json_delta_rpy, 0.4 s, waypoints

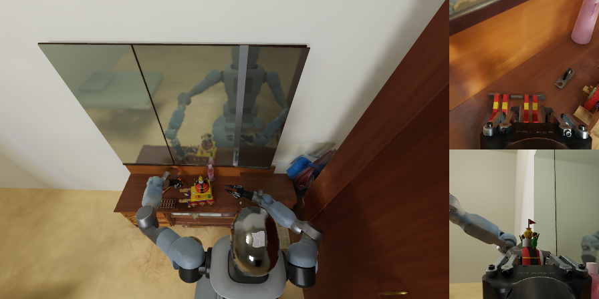R 496 88 231, 19 95 25, 98 -20 2, 28. L 635 456 34, 47 -42 -78, -67 -74 0, 34. Camera -124 76 1340, 66 2 -75, 3 -100 0

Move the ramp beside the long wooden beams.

{"right": {"position": {"x": -34.6, "y": 42.5, "z": -7.3}, "rotation": {"roll": -11.9, "pitch": -19.5, "yaw": 6.4}, "grip": 0.26}, "left": {"position": {"x": -6.1, "y": 3.9, "z": 10.9}, "rotation": {"roll": 0.2, "pitch": 0.0, "yaw": 0.0}}}
